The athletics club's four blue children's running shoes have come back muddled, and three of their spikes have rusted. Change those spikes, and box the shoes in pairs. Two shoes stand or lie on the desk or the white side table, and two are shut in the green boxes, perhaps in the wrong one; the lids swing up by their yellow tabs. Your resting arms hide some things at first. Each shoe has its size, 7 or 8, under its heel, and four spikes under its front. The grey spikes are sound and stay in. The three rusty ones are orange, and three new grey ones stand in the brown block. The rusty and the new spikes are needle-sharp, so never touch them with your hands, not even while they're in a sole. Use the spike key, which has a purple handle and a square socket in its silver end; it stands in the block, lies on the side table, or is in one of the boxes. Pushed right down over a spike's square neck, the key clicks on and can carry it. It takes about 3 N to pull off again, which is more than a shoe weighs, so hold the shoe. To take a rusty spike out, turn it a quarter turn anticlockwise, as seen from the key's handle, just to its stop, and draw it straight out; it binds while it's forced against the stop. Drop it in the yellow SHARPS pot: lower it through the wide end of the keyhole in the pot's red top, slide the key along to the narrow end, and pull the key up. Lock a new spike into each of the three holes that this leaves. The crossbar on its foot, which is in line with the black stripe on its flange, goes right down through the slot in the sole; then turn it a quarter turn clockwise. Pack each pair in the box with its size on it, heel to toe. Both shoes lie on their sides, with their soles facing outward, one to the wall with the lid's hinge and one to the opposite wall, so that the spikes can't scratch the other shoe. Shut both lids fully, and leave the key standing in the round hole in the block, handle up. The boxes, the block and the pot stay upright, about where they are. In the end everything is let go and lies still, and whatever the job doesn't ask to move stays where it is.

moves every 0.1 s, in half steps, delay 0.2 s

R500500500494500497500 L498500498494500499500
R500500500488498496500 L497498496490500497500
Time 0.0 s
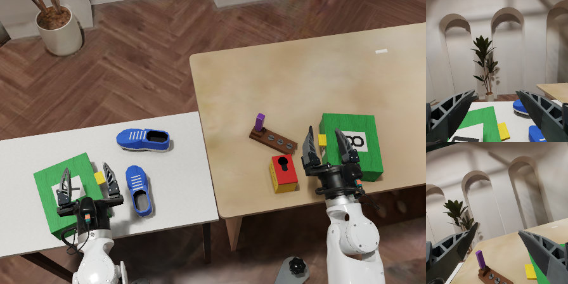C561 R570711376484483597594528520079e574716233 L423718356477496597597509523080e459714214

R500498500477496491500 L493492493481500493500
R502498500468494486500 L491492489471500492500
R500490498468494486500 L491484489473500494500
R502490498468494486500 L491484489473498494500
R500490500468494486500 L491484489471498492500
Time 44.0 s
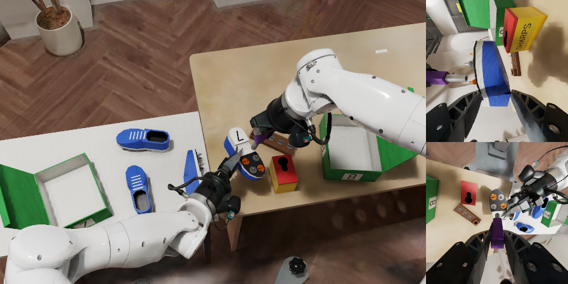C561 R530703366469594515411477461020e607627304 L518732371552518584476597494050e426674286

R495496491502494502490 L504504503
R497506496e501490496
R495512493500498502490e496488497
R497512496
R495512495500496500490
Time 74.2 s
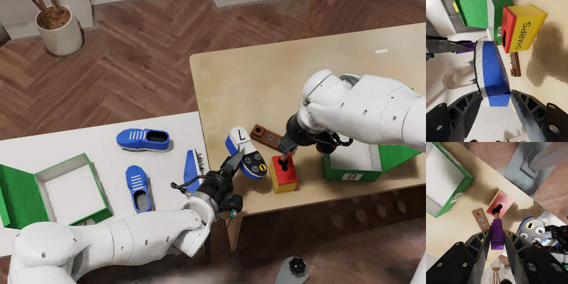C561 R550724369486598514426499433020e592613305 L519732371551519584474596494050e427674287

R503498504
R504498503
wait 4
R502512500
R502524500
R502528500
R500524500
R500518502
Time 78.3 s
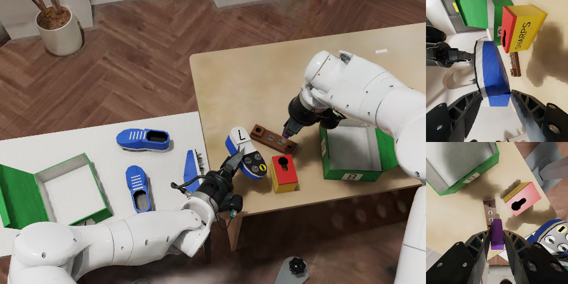C561 R552730387482598511446499416020e583624314 L519732371551519584474596494050e427674287

R498516516500494500490
R499518510
R497518504
R497516504498498500490
R497516504
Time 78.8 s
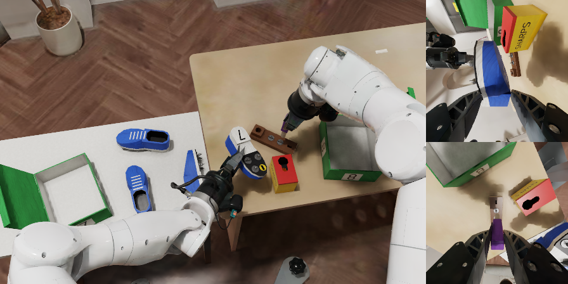C561 R553733391482598511450500414020e579631316 L519732371551519584474596494050e427674287

R499516506500496500490
R497516504
R498510502
R496504497
hold
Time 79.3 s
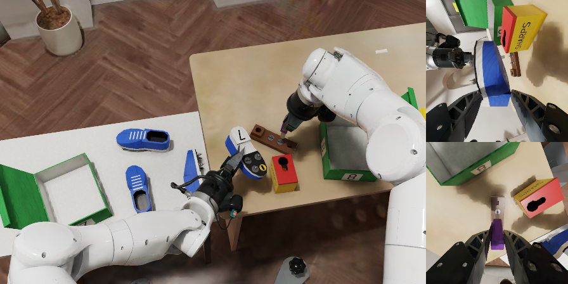C561 R553737392482598510451500413020e578634317 L519732371551519584474596494050e427674287

hold
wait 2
R498512500
R496522501500502500490
R498526500
R496524499
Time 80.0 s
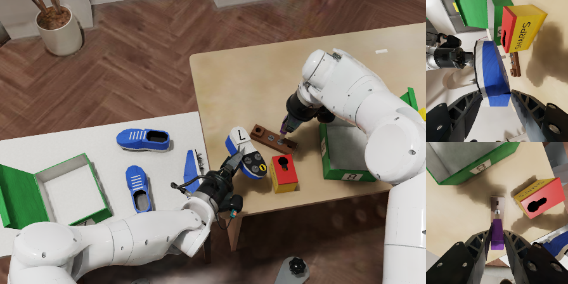C561 R553739392482598510451500413020e577636318 L519732371551519584474596494050e427674287

R498520500
R496516499
R498514500
R498514500
R498510500
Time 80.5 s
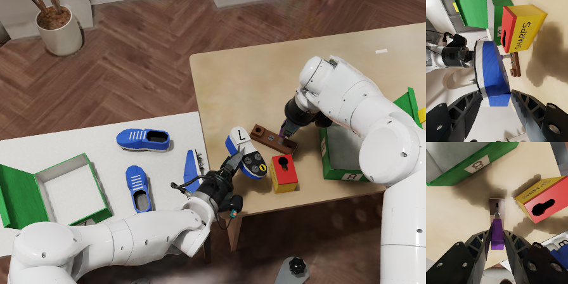C561 R553743392482598510451500413020e577639318 L519732371551519584474596494050e427674287

R498506500
R498492500
R496482499
R498462500
R502446500
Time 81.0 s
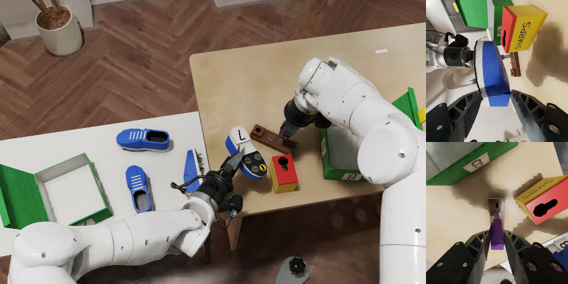C561 R552743392482598510451500413020e577638318 L519732371551519584474596494050e427674287

R499452490498506502490
R493466477497512504490
R481458449495524509490
R473438432492532513490
R468428425492534515490
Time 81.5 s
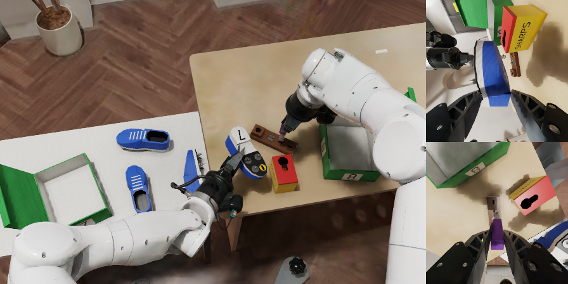C561 R551732387480598510442497418020e582628314 L519732371551519584474596494050e427674287

R468428425492534515490
R468430423490532515490
R468430425492532515490
R469432427492532515490
R471434428492532513490
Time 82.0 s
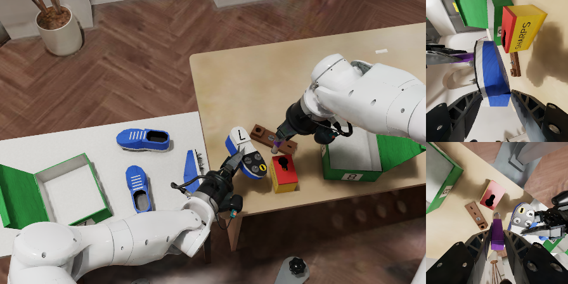C561 R543715368471595510420482442020e595613303 L519732371551519584474596494050e427674287

R484466455495518507490
R492496483
R497514496e486490502
R495516493500502500490e483490504
R497514494500502500490
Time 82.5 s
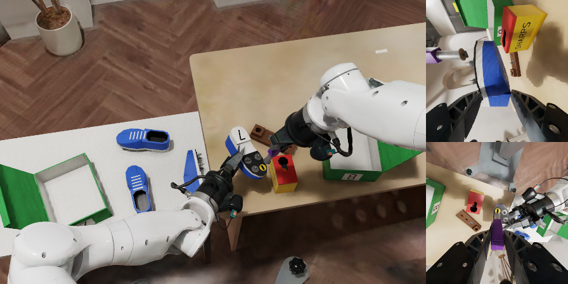C561 R539708359466593511414475455020e601606296 L519732371551519584474596494050e427674287

R497508496
R498504498
hold
hold
hold
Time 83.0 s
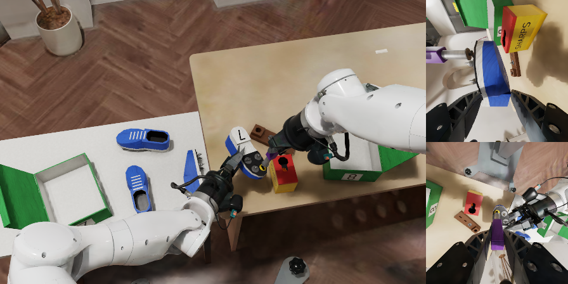C561 R538710358467594512414475455020e599606296 L519732371551519584474596494050e427674287

R500506498498502502490
R500512498
R500512498
R498510500
R498508500
R498508498
R498510500
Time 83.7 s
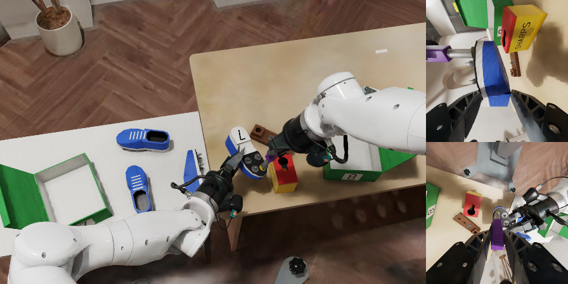C561 R538713358466593511414474457020e599607297 L519732371551519584474596494050e427674287

R496512497
R496512497
R496510499
R498506500
L502496502
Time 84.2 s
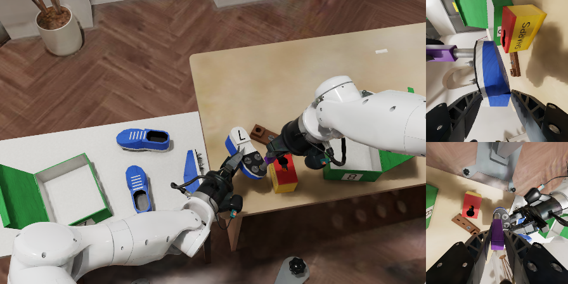C561 R537715358466593511414474457020e599607298 L519733371551520584474596493050e427674287

L502496502
L502496502
L502496502
L502496500
L502496500
L502496500
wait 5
R498504500498500502490
R498506500
R498504498490532501490
R498504498480566497490 L504496501
R501502496478574495490 L504496501
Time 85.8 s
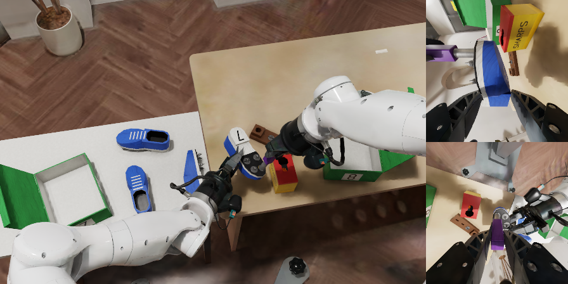C561 R537716358466593511410471467020e596607299 L518733371551520584473596493050e427674287

R501502496479574493490 L504496501
R501502496478574495490 L504496499
R500502498478574495490e481500508 L504498501
R500502498478574495490e489508511
R496502497478574497490
